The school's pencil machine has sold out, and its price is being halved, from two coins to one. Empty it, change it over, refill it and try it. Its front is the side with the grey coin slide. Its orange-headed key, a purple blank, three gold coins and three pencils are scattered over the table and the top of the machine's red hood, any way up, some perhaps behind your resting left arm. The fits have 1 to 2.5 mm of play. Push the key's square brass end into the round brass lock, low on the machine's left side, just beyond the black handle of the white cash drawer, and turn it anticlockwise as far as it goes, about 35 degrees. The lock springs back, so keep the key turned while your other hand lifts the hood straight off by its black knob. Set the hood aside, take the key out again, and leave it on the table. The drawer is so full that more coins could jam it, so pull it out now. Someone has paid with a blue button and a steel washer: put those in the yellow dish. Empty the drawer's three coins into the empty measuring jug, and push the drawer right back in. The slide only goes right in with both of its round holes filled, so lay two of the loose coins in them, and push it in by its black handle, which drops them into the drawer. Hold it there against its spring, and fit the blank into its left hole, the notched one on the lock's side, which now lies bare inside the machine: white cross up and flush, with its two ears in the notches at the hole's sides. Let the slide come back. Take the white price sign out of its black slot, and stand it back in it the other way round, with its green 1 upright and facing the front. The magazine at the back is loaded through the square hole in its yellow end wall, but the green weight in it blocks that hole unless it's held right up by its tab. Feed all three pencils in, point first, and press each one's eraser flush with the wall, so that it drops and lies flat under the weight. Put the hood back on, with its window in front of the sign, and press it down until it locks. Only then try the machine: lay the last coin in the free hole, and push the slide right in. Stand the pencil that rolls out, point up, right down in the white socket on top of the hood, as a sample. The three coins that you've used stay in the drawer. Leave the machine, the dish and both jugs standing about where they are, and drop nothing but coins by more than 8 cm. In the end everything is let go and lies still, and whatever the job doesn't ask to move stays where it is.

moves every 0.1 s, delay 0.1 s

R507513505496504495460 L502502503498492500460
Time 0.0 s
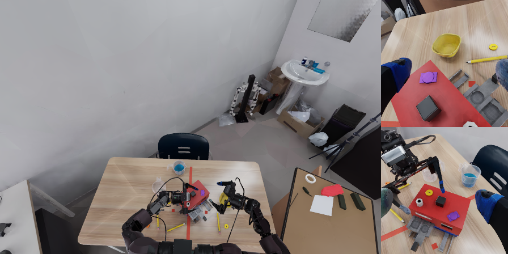C548 R532728340416527547548494588091e590712264 L518760342595530509501524403091e435736296

R515525511491509491460 L503504506495485500460
R526542518485514484474 L505507507491474499460
R533553522482518479493 L507510509489466499473e505515478
R532553524483519480500 L510513505487464498485e514518478
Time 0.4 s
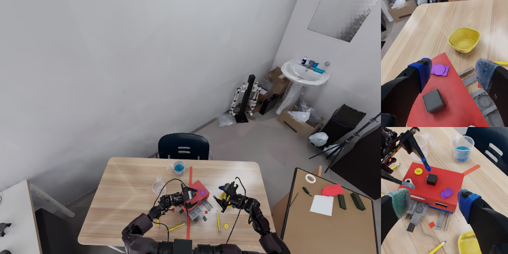C548 R539741344430549552559498581051e589713266 L518761349588532536531519407043e436740291

R528550522484517482500 L512515503486464499495
R521537518487513487500 L513514504486463498500
R514525514491509491500 L515512505487463497500
R507511509497504495500 L514510507489466497500
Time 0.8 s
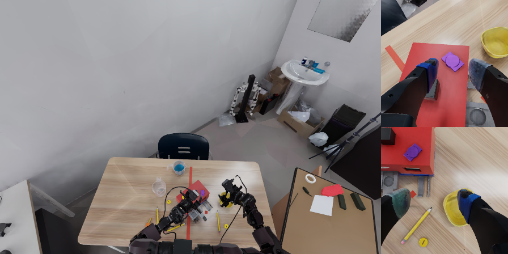C548 R550759351456574551575499566051e586720273 L519766355556541572577506437033e447747284

R502504504 L515508507490469497500
L513511507493480498500
L515513506496491498500
L506509505499496499500
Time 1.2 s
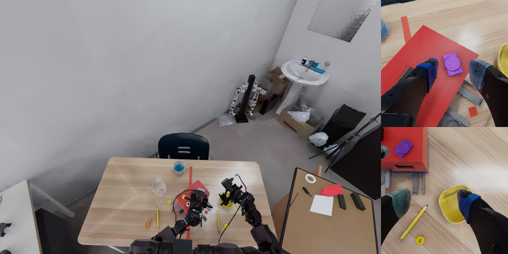C548 R551761352459576550576498565051e585722275 L523771359528550582595498469033e464749282

L501502503
L500498502
hold
hold
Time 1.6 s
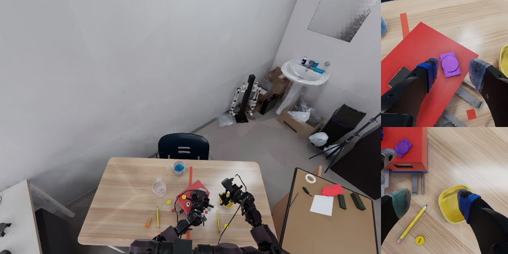C548 R551761352459576550576498565051e585722275 L524773359526550582596498471033e467749283

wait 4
L501509506
L503518511
L503522509
L503517506
L503509503499501499467
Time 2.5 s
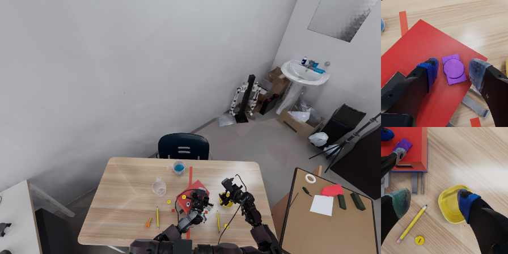C548 R551761352459576551576498565051e585722275 L524778363525550583596498472033e469748284

L502504500499501500467
L501501500500501500476
L501501499500501500476
L501501499500501500476
hold
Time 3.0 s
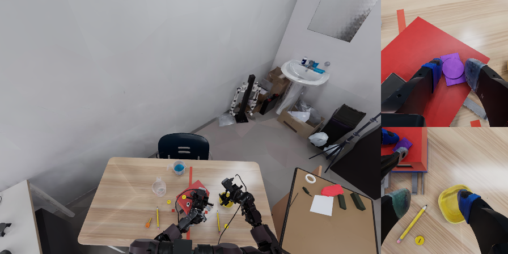C548 R551761352459576551576498565051e585722275 L524780364526550583596497472025e470748284

hold
hold
hold
L499488499
L498476498500500502490
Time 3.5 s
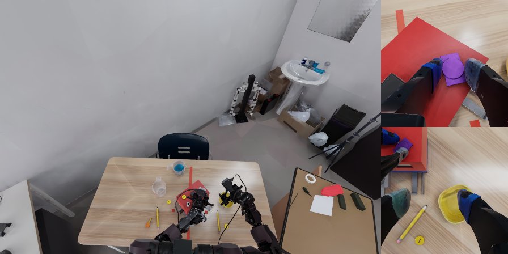C548 R551761352459576551576498565051e585722275 L525779363527550582596496471025e468748284

L477473489497506507490
L459478479493513512490
L438481474491515518490
L431483470490516521490
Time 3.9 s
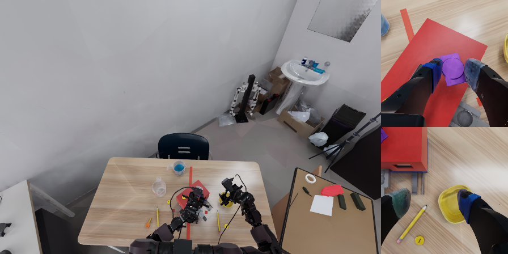C548 R551761352459576551576498565051e585722275 L516771357531560574591503459025e456748285

L430487469489516522490
L427494470488515524490
L429509469486515526490
L431520468485515527490
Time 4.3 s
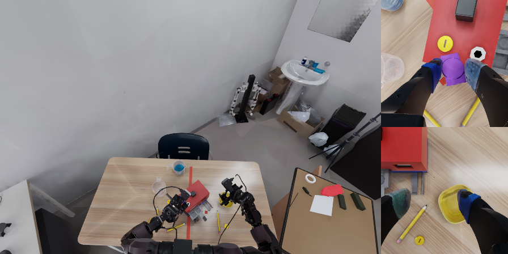C548 R551761352459576551576498565051e585722275 L492769344526580554574519436025e433741285

L431528467484513527490
L432529468484512526490
L432531466483513527490
L432531466483513528490
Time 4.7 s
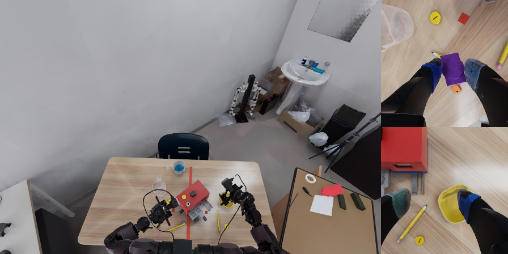C548 R551761352459576551576498565051e585722275 L467779332504594534550527418025e420731281

L432530466483512529490
L434529466483512529490
L436529465483512529490
L438529464482512529490e498496501
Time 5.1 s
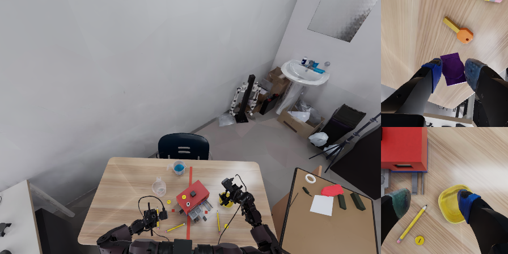C548 R551761352459576551576498565051e585722275 L441792320471594515522522405025e415725279

L442527465483511528490e501501503
L444524471485512526490
L459519482490509519490
L476518485492505512490
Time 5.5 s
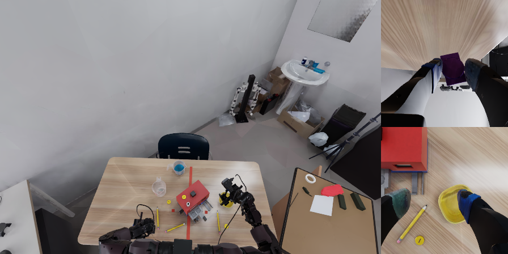C548 R551761352459576551576498565051e585722275 L417803307439579504502506400025e416726279

L492518493496502505490
L499519499
L502512500
L502504500e503505496
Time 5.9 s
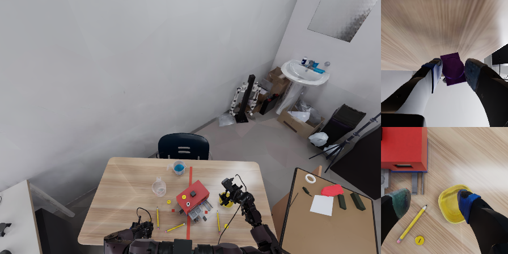C548 R551761352459576551576498565051e585722275 L413809305433574502499501400025e418729279

Le501502495
hold
L501501498
hold
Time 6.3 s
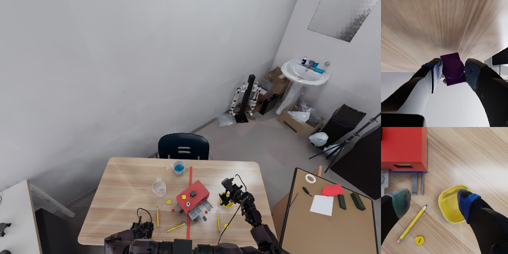C548 R551761352459576551576498565051e585722275 L413810305433575502498501400025e419731279

hold
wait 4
L499500500501500500522
L499500500501500500522
L500500500500500500518
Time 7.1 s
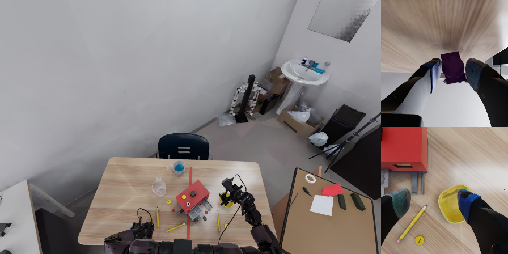C548 R551761352459576551576498565051e585722275 L413810305433574502498501400035e419731278

hold
hold
hold
hold
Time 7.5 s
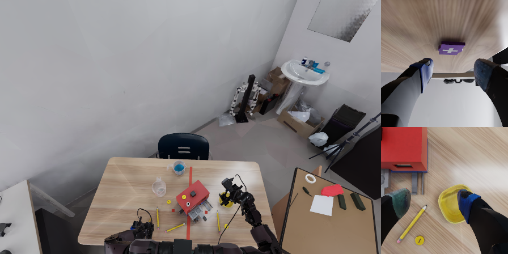C548 R551761352459576551576498565051e585722275 L413810305433574502497501400045e419730278

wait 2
L501489502503498497500
L501479505505495494500
L504483513511488484500
L507492518517483475500
L507495522520480471500
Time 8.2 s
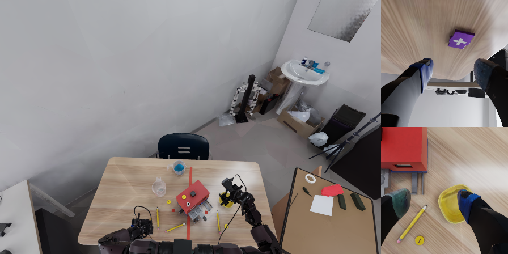C548 R551761352459576551576498565051e585722275 L417806309448585504510511401045e415725277

L505496520519479471500
L506496517520479471500
L509496513520479471500
L510497503518480471500
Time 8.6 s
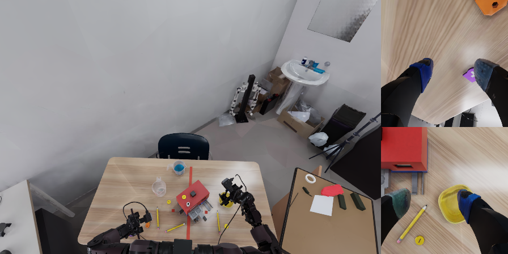C548 R551761352459576551576498565051e585722275 L425803320488597522547525416045e410716273

L512498499518480471500
L515499491517480471500
L519500485517480470500
L519501482515481472500
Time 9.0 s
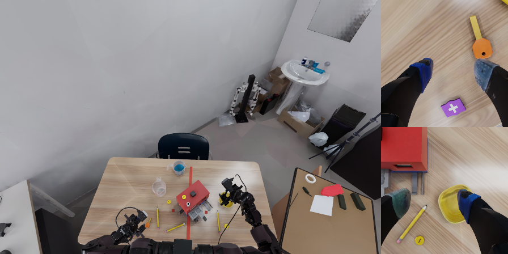C548 R551761352459576551576498565051e585722275 L432799323520584550578517440045e408712268

L518502482513482474500
L516509488509489482500
L512517494504494490500
L507512499502497495500
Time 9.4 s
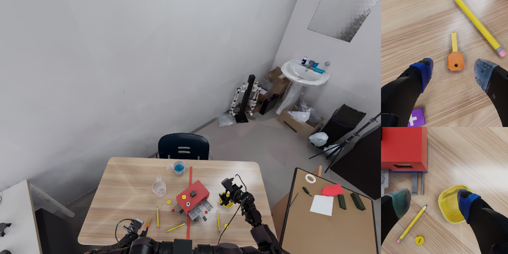C548 R551761352459576551576498565051e585722275 L437800319531566568591500459045e410716264

L505504500
L502500501
hold
hold
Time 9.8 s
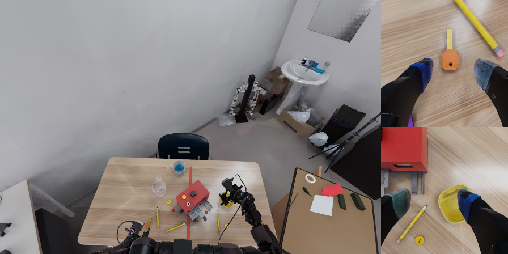C548 R551761352459576551576498565051e585722275 L438802318532564569592497461045e412721263

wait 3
L502509505504498499500
L503518511508495497500
L505521510506495497500
L507518508503497498500
L504509505501499499460
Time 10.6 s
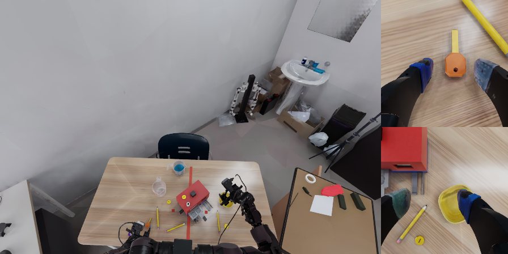C548 R551761352459576551576498565051e585722275 L438808321530558575593498465045e416728262

L502503502500499499460
L501501500500500499469
L501501499500500500477
L500501499500500500477
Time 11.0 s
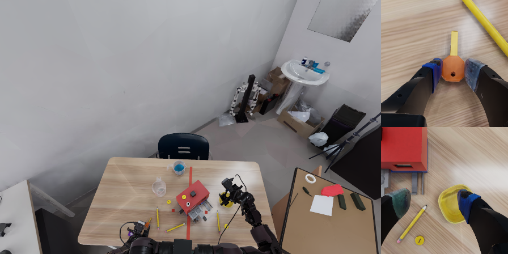C548 R551761352459576551576498565051e585722275 L439809323530557576594497465024e418730263

L501501499500500500477
hold
hold
hold
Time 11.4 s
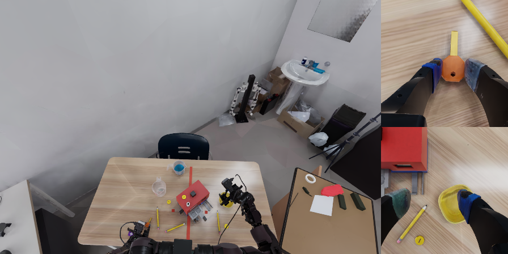C548 R551761352459576551576498565051e584722275 L439809323530557577594497465024e418730263

hold
R488503500 L504490501500502502490
R476506500 L507479504502503504490
R456511499 L530481516508512510490
R445514500 L549491524512520518490
R437516500 L564494533515523518490
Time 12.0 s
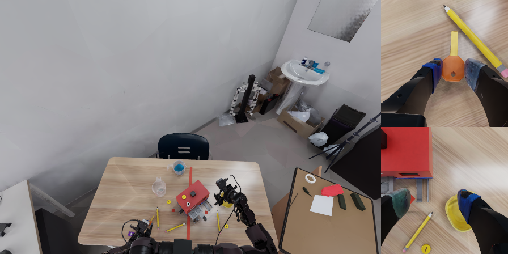C548 R541764353461576551577497563051e581727278 L446805325531556576589512455024e417729264

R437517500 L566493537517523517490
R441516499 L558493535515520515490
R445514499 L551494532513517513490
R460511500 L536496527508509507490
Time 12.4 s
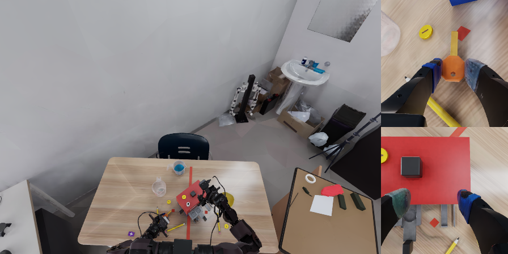C548 R518771354460576551576497564051e570736284 L470804334542551575565542436024e423736271

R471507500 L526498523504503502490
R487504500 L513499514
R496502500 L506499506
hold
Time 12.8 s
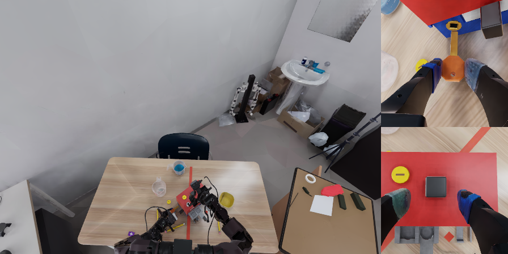C548 R508773354458576551576498565051e563739287 L479804341544548576559548435024e428740276

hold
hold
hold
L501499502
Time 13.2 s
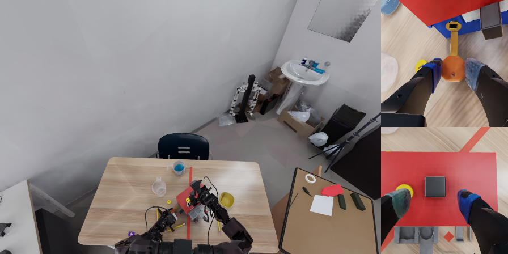C548 R509773354459576551576498565051e563739287 L479804341544548576559548435024e428740276

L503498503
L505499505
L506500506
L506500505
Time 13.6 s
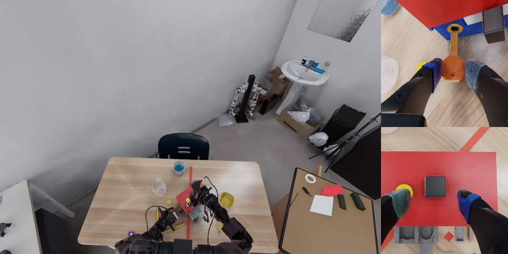C548 R509773354459576551576498565051e563739287 L480804342543548576559548436024e429740277

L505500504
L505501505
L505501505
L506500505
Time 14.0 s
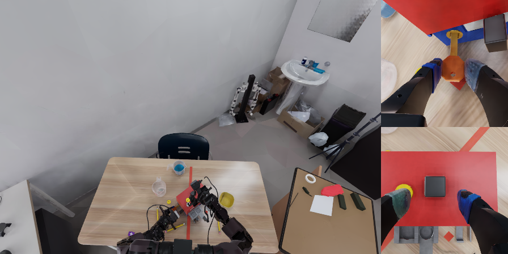C548 R509773354459576551576498565051e563739287 L482804344543548576559548436024e431741278

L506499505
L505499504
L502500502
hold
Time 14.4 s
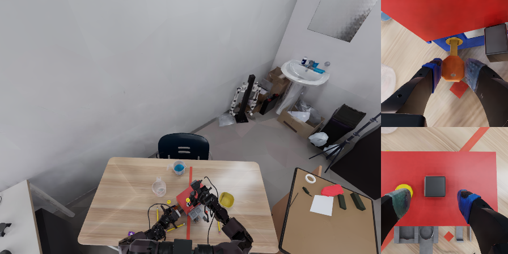C548 R509773354459576551576498565051e563739287 L483804345543548576559548436024e432742279

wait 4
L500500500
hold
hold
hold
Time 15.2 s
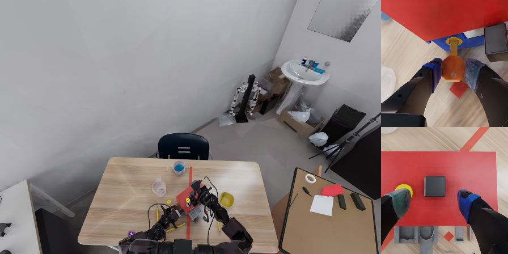C548 R509773354459576551576498565051e563739287 L483804345544548576559548435024e432742279

R498509501 L500499501494500495490
R496519502499500501500 L499498501489500490490
R494522503 L498499500484500487490
R494521503 L497500500482499485490
R495512501500499500460 L498499501482500484490
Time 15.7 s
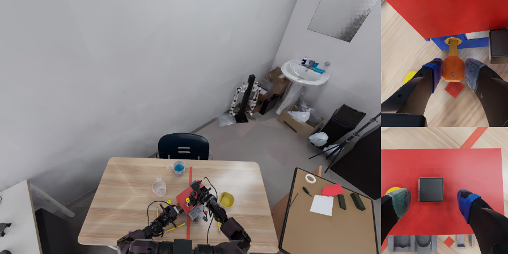C548 R508779356460576551577499564051e561740288 L483804345551554567565527429024e430740280

R497505499500499500460 L499499501482500484490
R498500499500499500463 L499499502482499485490
R499500500500499500473 L499498502482499485490
R499500500500500500473 L499499501485500487490
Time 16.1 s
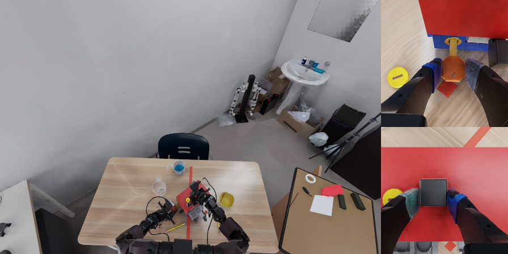C548 R507782356459576550576499565028e560740288 L483804345564558551567492426024e430739283

R500501500500500500473 L500499501488500489490
L500500500494500494490
hold
hold
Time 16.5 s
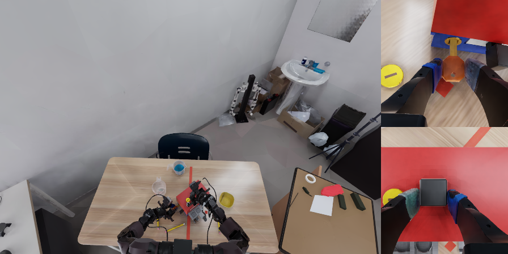C548 R507782356459576550576499565028e560740288 L483804346570557542564475427024e431739286

hold
R501488501
R502475501
R500465501
R500461502502501502490
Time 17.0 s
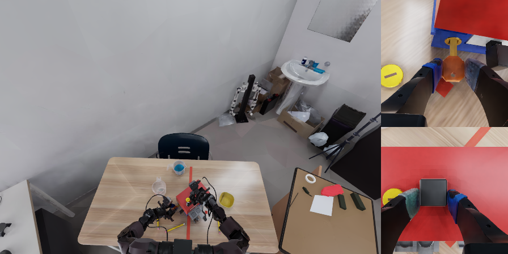C548 R507778355460578548576499565028e560740289 L483804346571557542564475427024e431739286

R501460503503501503490
R505460502503502502490
R526471496502509501490
R544481489503515502490
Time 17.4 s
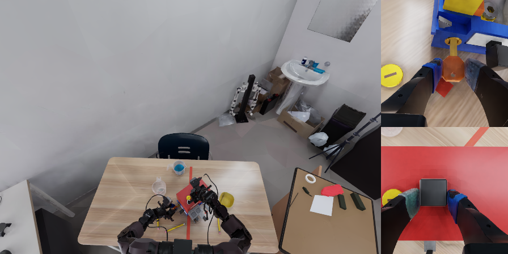C548 R509766354461578550578499563028e564737289 L483804346571557542564474428024e431739286

R560492483502519501490
R565496479501520500490 Le497496504
R565495479501521500490 L499501499506500505490e494496500
R566494479502521500490 L498501498511501511490
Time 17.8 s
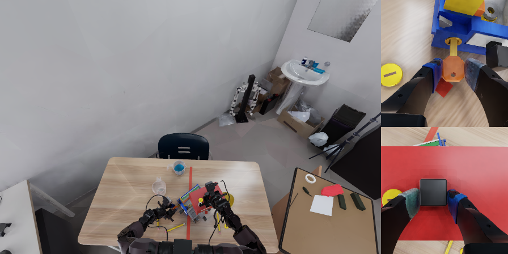C548 R531764347475577558592500540028e575733275 L483804346570556544565475428024e430739286

R566495479502520500490 L498501499516501515490
R566496479501520499490 L498501498518501517490
R566500479501520498490 L499501498519500518490
R565503479501521498490 L501501498519501517490
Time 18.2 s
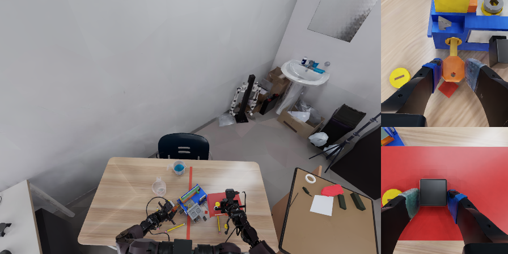C548 R557763339492577564599501511028e584723259 L483804345559557557567505426024e429739283

R563514478500522499490 L500502497518501517490
R562522479500522499490 L499502498518501517490
R557531481500522500490 L500502498515501514490
R552535483501521500490 L500501498512501511490
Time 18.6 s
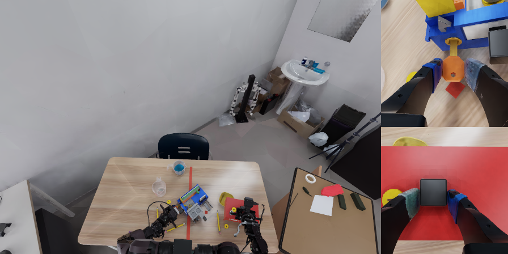C548 R581771330513577562598499481028e583720247 L483804345547551572563538432024e430740281

R545534486502519500490 L494499496507501507490
R540532488501516501490 L488498492503501503490
R525525495501510501490 L484500490498501499490e490495488
R513518501502505500490 L483501489495501496490e489494489
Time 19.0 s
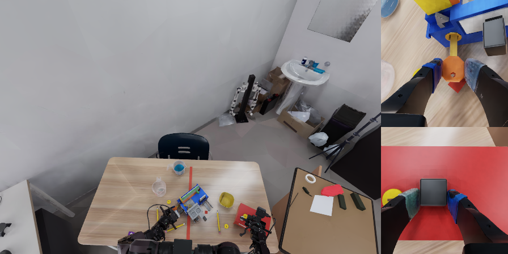C548 R598785322528578556590499457028e578725244 L482804343544549575561546435024e430741279

R503515506503501499490 L483502494487501489490
R500516506 L483503498479501483490
R498508505 L483499507481499484490
R498500504 L485498511484499486490
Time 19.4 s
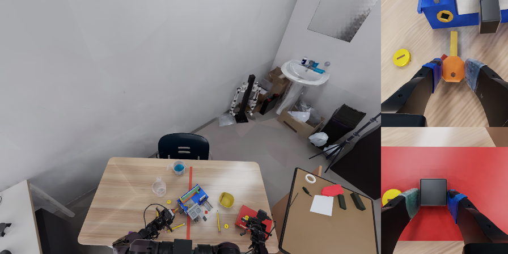C548 R601792323531576557589498454028e577729246 L478806339556556561566515426024e427739278

R498500501 L491504507490500491490
R498500501 L491510507496500497490
R498500502 L497507503
R498500501 L500502503
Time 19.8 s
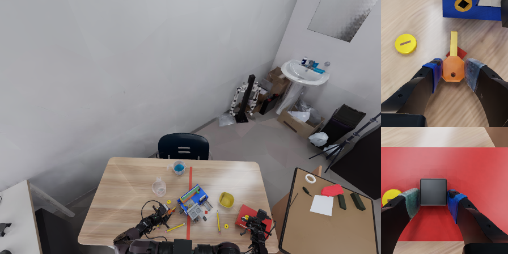C548 R601792323531576557589498454028e577729246 L474808341562557554568497426024e427738281

R498500501
R498500501 L498500501
L497500501
L497500501
